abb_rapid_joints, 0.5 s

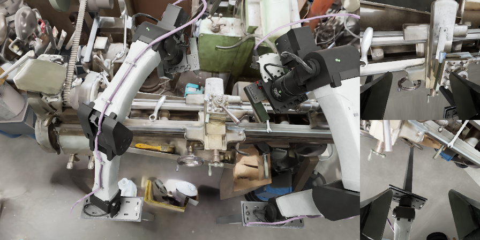R joints 17 89 108 -92 -1 -12, 258 -207 281, 28 11 -95, 48 -88 5, 86. L joints -26 120 131 -69 2 -32, 425 46 232, 45 -26 -85, 2 -95 30, 86. Camera -46 38 817, 44 2 -90, 4 -100 0
T_ROB_R: MoveAbsJ [17.0,88.9,108.2,-91.5,-0.9,-12.2], vmax, fine, tool0;
T_ROB_R: g_MoveTo 86.4;
T_ROB_L: MoveAbsJ [-25.8,120.5,131.4,-69.4,2.2,-32.0], vmax, fine, tool0;
T_ROB_L: g_MoveTo 86.4;

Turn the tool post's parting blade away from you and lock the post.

T_ROB_R: MoveAbsJ [14.7,90.3,110.4,-90.6,1.3,-14.7], vmax, fine, tool0;
T_ROB_R: g_MoveTo 87.0;
T_ROB_L: MoveAbsJ [-23.8,118.9,131.7,-75.5,1.2,-29.3], vmax, fine, tool0;
T_ROB_L: g_MoveTo 87.0;
